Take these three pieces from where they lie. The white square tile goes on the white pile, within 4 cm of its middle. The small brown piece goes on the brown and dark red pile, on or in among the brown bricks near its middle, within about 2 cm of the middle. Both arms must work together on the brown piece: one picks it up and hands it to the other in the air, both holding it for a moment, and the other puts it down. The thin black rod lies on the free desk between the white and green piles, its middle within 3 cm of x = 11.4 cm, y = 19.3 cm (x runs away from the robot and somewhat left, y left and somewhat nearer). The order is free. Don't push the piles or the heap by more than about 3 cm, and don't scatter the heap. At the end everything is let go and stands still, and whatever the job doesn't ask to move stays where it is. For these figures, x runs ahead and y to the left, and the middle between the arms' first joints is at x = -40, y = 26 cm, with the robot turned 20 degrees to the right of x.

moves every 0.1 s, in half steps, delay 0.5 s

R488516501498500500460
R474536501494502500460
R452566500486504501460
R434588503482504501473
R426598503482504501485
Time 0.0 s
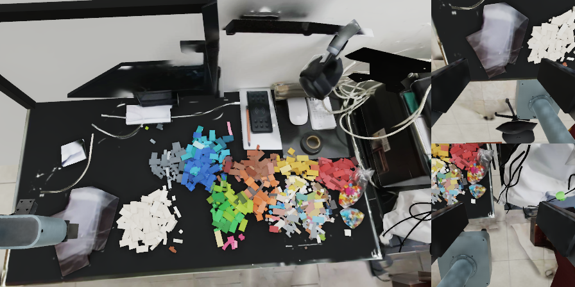C572 R623648248499596529600500501088e644642176 L417658255500600502600500503087e413636188

R428600501482504501495
R430602499480504501500
R432602501480504501500e434510491
R438606499482504501500e434508491
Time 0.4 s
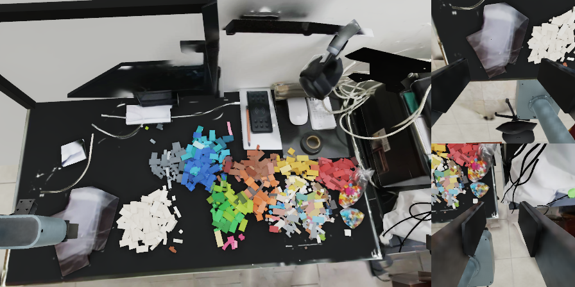C572 R617657250500597524600500498036e640643176 L417658255500600502600500503087e413636188

R440608497482504501500
R464576494486502501500
R482544493494500502500
R496522496
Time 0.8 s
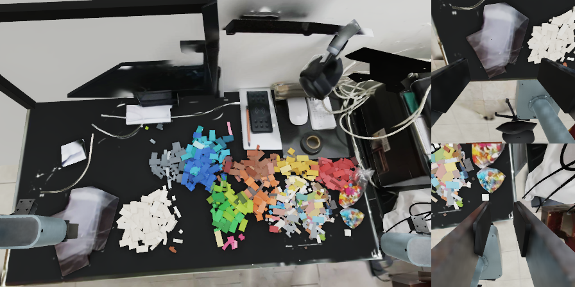C572 R603677251500599511600500494027e629646174 L417658255500600502600500503087e413636188

R498510494e488502493
R498506494e488500495
R496506494
R498504496
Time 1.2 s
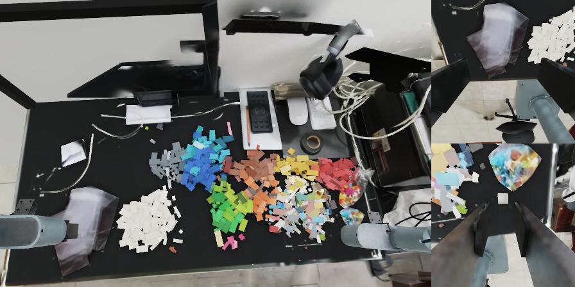C572 R593695252500600501600501492027e619647174 L417658255500600502600500503087e413636188

R498504496
R500504496
R500504496
hold
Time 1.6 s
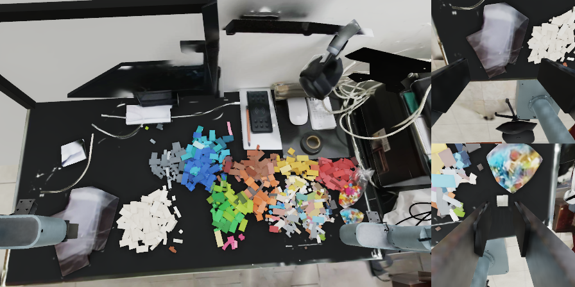C572 R593696252500600501600500491027e618647173 L417658255500600502600500503087e413636188

hold
hold
R500510502
R500520502
R500524500
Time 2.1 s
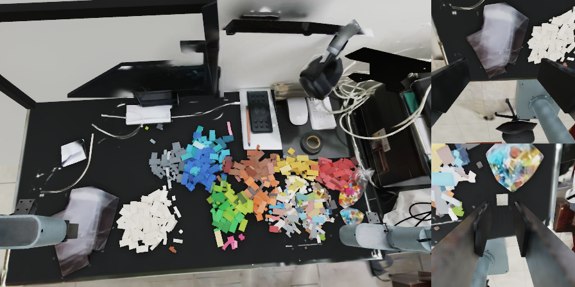C572 R593696252500600501600500491027e618647173 L417658255500600502600500503087e413636188

R500524500
R500520500
R500514500e482500493
R500508498e480500493
R498506498
R500504500500500500480
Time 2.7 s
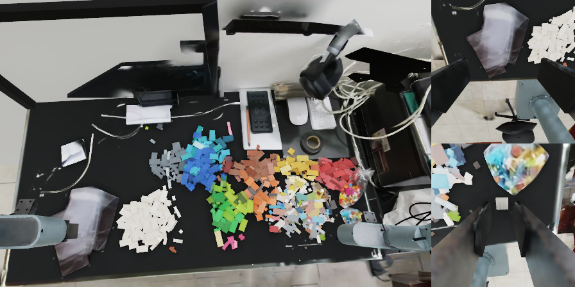C572 R593700252499600501600501491027e618647172 L417658255500600502600500503087e413636188

R500502500500500500480
R496504494498500500494
R500498496498500500494
R500500498500500500494
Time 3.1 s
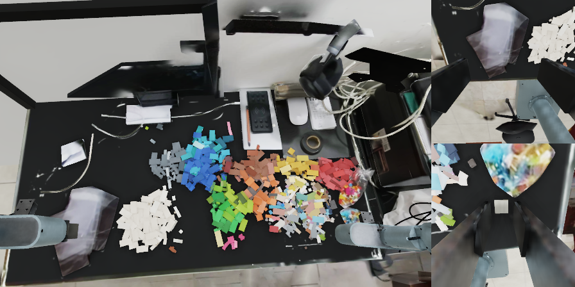C572 R593703252500600501600500491027e616647171 L417658255500600502600500503087e413636188

hold
hold
hold
hold
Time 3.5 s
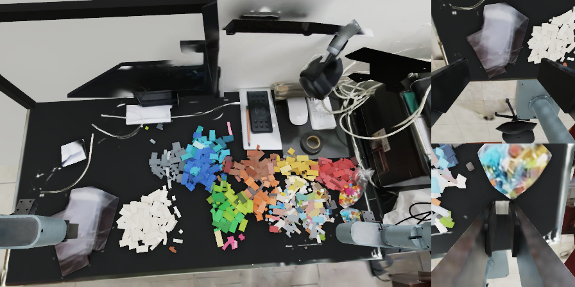C572 R594703253500600501600500491014e616647171 L417658255500600502600500503087e413636188

R496484500
R492470500
R452446506510488506490
R413428510520476511490
R389440509523472513490
R379456510523472513490e449500476
R375470508521474513490e445500471
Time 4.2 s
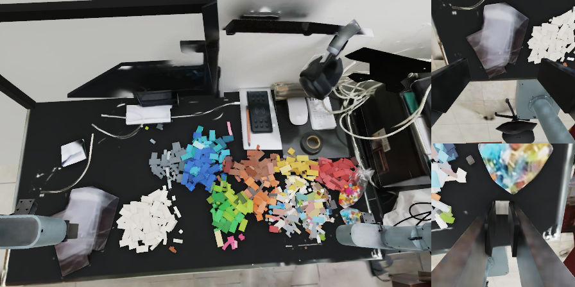C572 R593701252500600500600500491014e615647171 L417658255500600502600500503087e413636188

R371476508521474515490
R372482506523472513490
R372486506523472513490
R372492504521472513490
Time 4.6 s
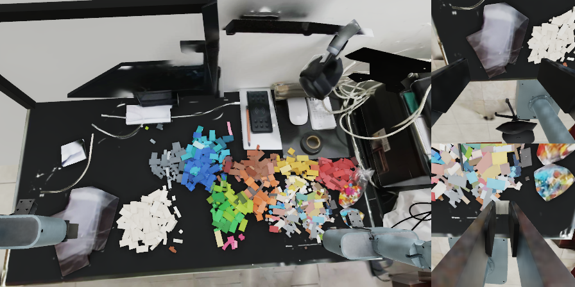C572 R575689254491599514599508508014e610647169 L417658255500600502600500503087e413636188

R374494506521472513490
R372496506521472513490
R372500506521474513490
R374504504521472513490
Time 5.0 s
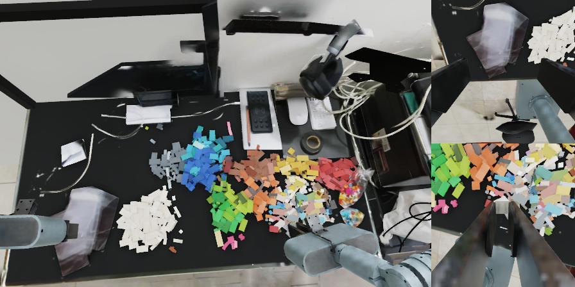C572 R548684257478594528595514530014e601647165 L417658255500600502600500503087e413636188

R374506506521472513490
R374510506521474513490
R374514506521474513490
R376520506512484507490
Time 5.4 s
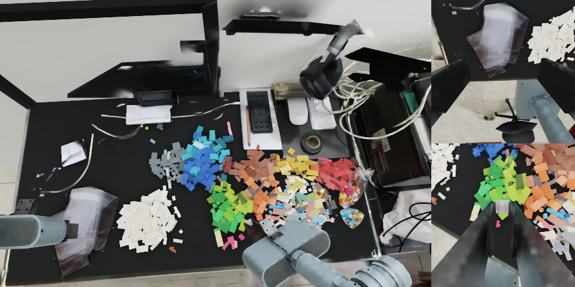C572 R521683259462585536585516551014e597647163 L417658255500600502600500503087e413636188

R377524508
R376532506
R382546507
R426542503
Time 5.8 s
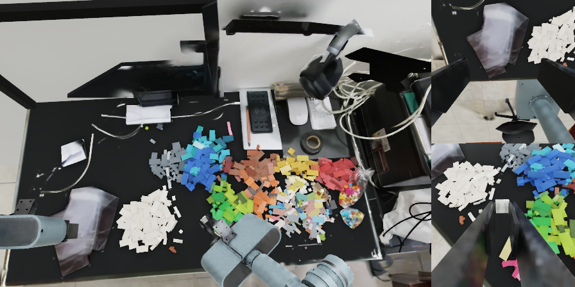C572 R493684260446574541571513569014e591645165 L417658255500600502600500503087e413636188

R466532500
R490522500
R498510500
R500504500500500500514
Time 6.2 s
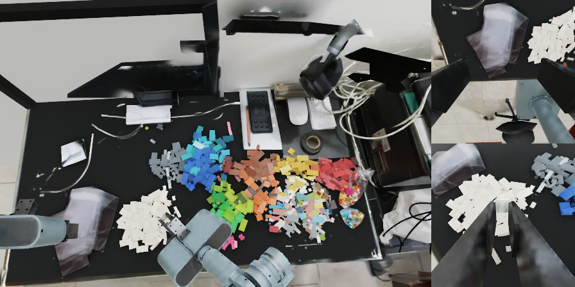C572 R468691262443572540567513573014e579639171 L417658255500600502600500503087e413636188

R500500500500500500512
hold
hold
hold
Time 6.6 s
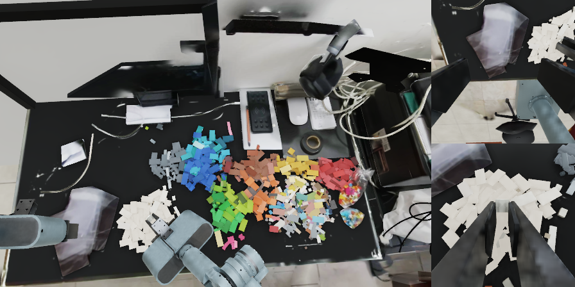C572 R461698262443572540567512573014e572635174 L417658255500600502600500503087e413636188

hold
hold
hold
hold
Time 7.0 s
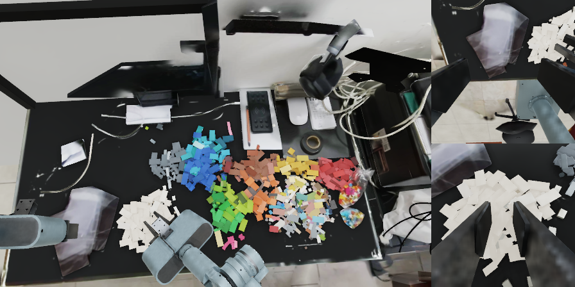C572 R461698262443572540567512573026e572635174 L417658255500600502600500503087e413636188

hold
R510482502
R518462503
R562450509496506496487
R604450513490514494487
R623464518482522489495
R629480518477528485500
R629488518477528483500
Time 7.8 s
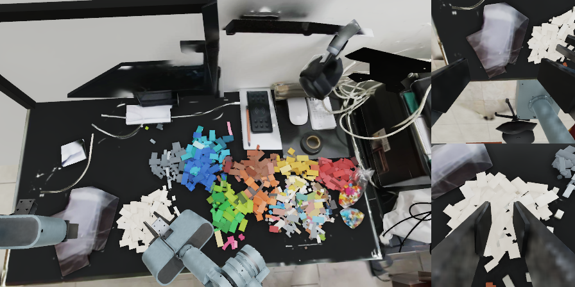C572 R461695262443572540567512573026e573636174 L417658255500600502600500503087e413636188

R629494518477528483500
R631500520477530485500
R629502520477530485500
R629506520477530483500
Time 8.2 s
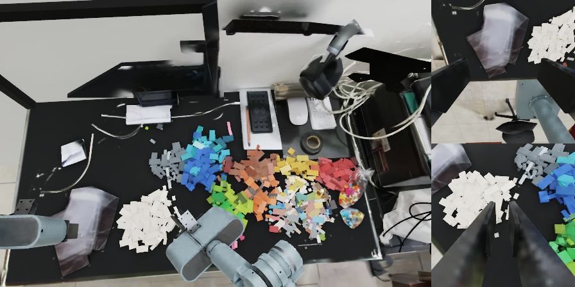C572 R482686264453580538576515564015e579639172 L417658255500600502600500503087e413636188

R629510520477528483500
R629516520475528485500
R629518520475530485500
R627528518477530483500
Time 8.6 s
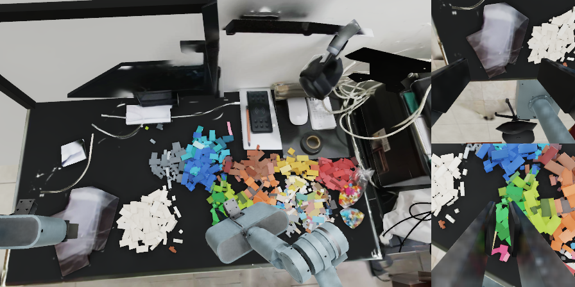C572 R510686267471591530589514543015e582639176 L417658255500600502600500503087e413636188

R625536518477530483500
R582532512484518489500
R528526501494506498500
R508514500
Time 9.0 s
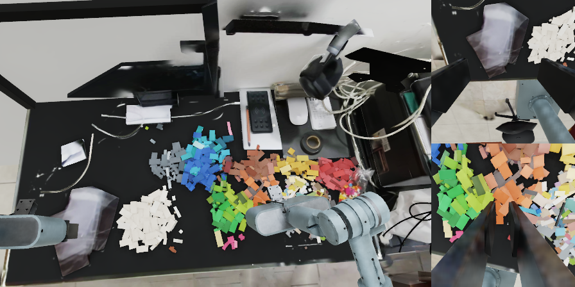C572 R538689271488598517597509521015e586638184 L417658255500600502600500503087e413636188

R502504500
hold
hold
R502510498
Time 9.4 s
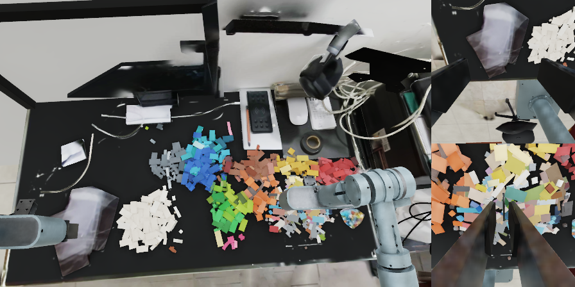C572 R559695274499600505600500504015e586635189 L417658255500600502600500503087e413636188

R504518496
R504522494
R504522496
R502518498
R500512498
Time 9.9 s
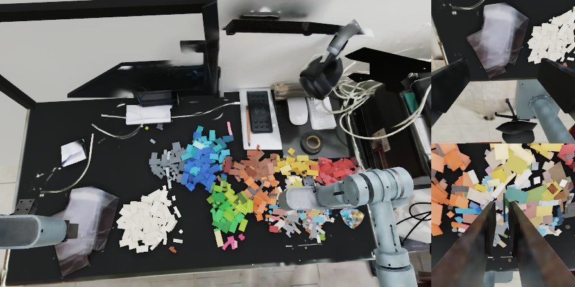C572 R559696274499600504600501504015e586635189 L417658255500600502600500503087e413636188

R500508500
R500506500
R502502500500500500486
R500502500500500500486
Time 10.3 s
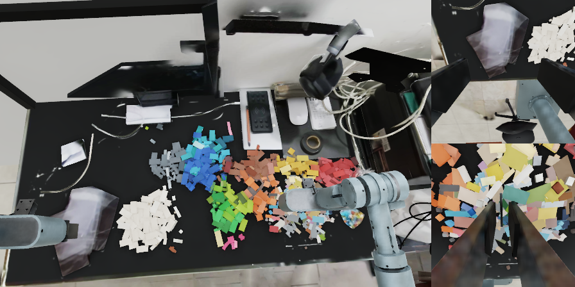C572 R560701273500600505600500504015e587636188 L417658255500600502600500503087e413636188

R500502498
hold
hold
hold
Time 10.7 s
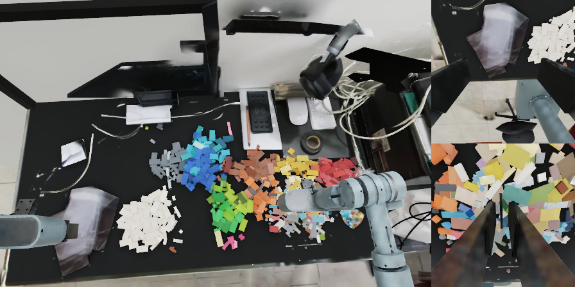C572 R560702273500600505600500504008e587636188 L417658255500600502600500503087e413636188

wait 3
R496486498
R494470498500504502499
R462440500505516512499
R430418499511526521499
R402432497513530525499
R386456495511530525499e465498468
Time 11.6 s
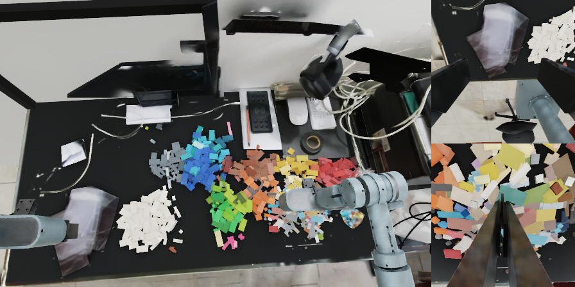C572 R561702273500600504600500504002e587636188 L417658255500600502600500503087e413636188

R376476490511528525499e474500467
R378486492513528523499
R376502490511530525499
R372510490511528525499e478502459
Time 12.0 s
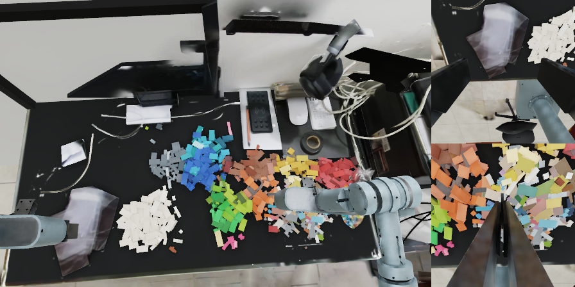C572 R551689273491599511599510490002e582636185 L417658255500600502600500503087e413636188

R377522486509526522499e493506472
R382532491509524520499
R392554489504512510499
R398568487e487484531
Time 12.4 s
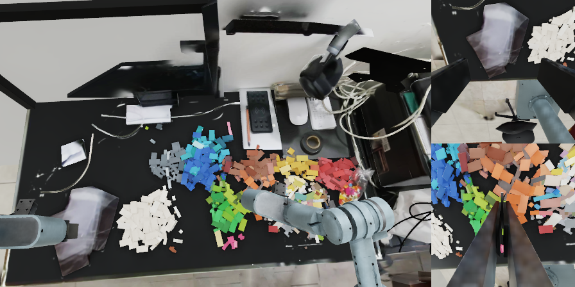C572 R525684273476594523590530470002e575635176 L417658255500600502600500503087e413636188

R440554495e504494536
R480540499
R496524500
R500512498
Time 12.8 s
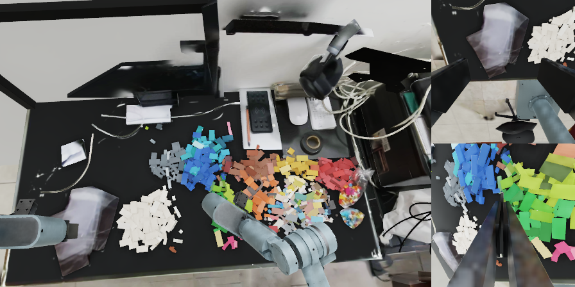C572 R500690272468588535577546457002e570635170 L417658255500600502600500503087e413636188

R500504500500502500514e512506509
R500502500500502500509e512504509
hold
hold
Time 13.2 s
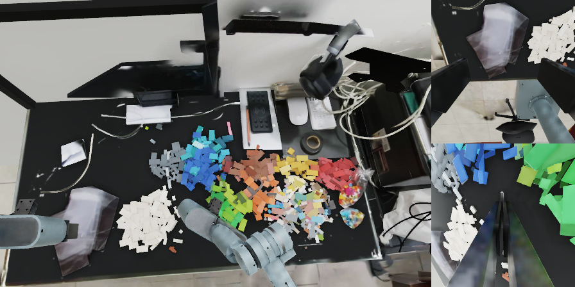C572 R488700270467588535577546457002e569633174 L417658255500600502600500503087e413636188

hold
hold
hold
hold
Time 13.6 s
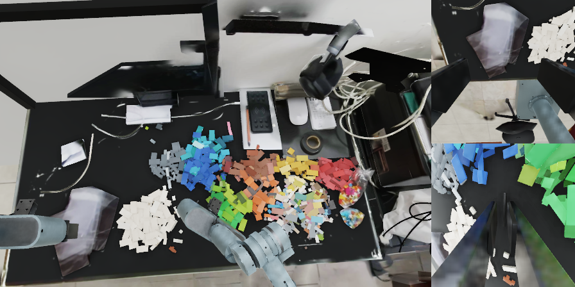C572 R488700271467587536577547456011e570633175 L417658255500600502600500503087e413636188

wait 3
R508480502
R514462503
R550450510502486496506
R585444516502474490506
R607458521505462486500e576524540
R609472523507450482500e584520550
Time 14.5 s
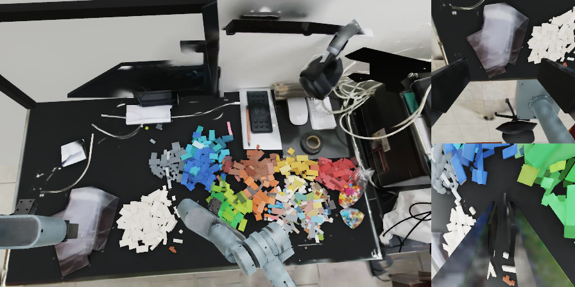C572 R489700270467588535577546456011e571634175 L417658255500600502600500503087e413636188

R617484525507448478500
R613488525507448480500
R615494525507448480500
R617500523505450480500e533500520
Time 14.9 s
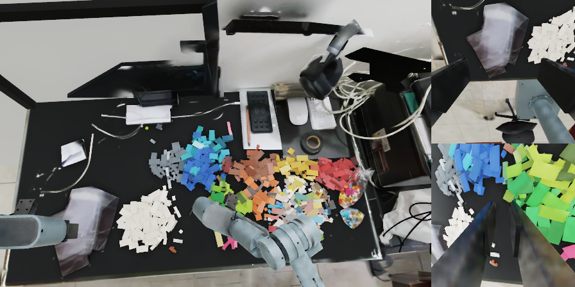C572 R501691271467589531585542469016e577636178 L417658255500600502600500503087e413636188

R613504521505450480500e514498509
R609506521505448480500
R611512519505448480500
R611516519505450482500
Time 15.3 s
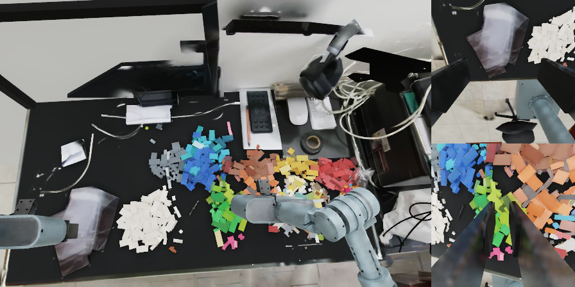C572 R525688275470593522595529508016e593639187 L417658255500600502600500503087e413636188

R611524519505450480500e510498506
R607532519505448480500e510498506
R566530511503470488500
R528526505500490496500
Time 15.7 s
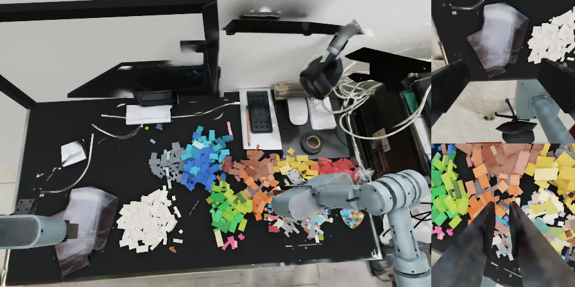C572 R548688279477596515587514547016e598639190 L417658255500600502600500503087e413636188

R510514500
R504504500
hold
hold
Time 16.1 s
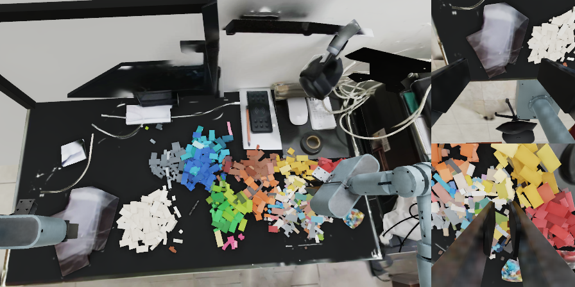C572 R570693284486598512566500575016e601638192 L417658255500600502600500503087e413636188

R498510500500502500500
R498520502500504500500
R498522500
R500518500
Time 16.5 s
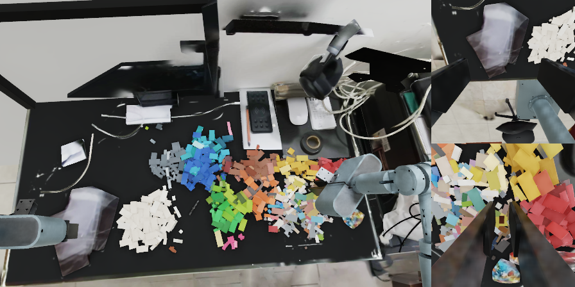C572 R572696284486598512564500577016e603639192 L417658255500600502600500503087e413636188

R500514498e482500493
R502510496e480500491
R498506496
R500504498
hold
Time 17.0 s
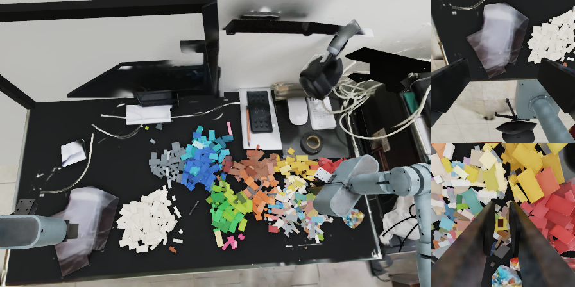C572 R572699284486598512565500576016e603639191 L417658255500600502600500503087e413636188

hold
R500502500500500500484
R500502500500500500484
R500502500500500500495
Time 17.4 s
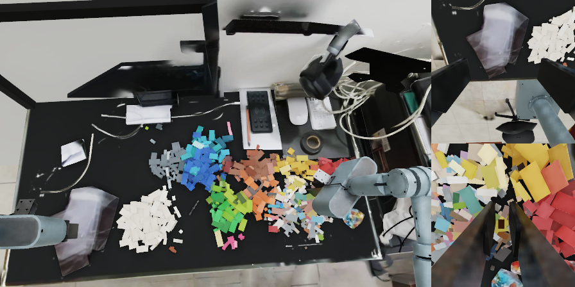C572 R573701284486598512565500576016e601639190 L417658255500600502600500503087e413636188

R500500498500500500495
R500500498500500500495
Re490498500
Re490498500
